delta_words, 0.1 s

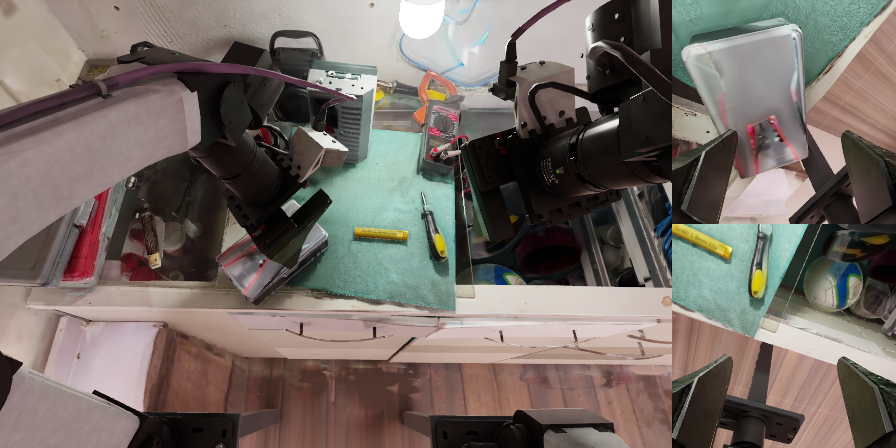R 200 389 197, -13 91 38, 95 0 32, 86. L -92 475 203, 36 93 -9, 56 -29 -78, 87. Camera 567, -2 90 43, 100 2 0

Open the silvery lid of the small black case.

R right 0 open 1 L down 2 away 11 tipaway 14 ccw 3 tipleft 8 open 1
